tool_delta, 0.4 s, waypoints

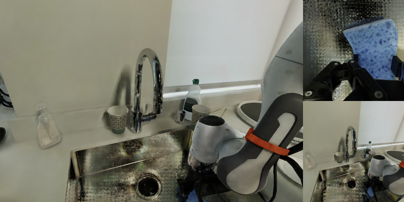R 191 559 369, 0 100 -1, -98 0 -22, 52. Camera 416, 2 41 91, 100 -6 0

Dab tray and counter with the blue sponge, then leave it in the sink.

R491506511500498501460
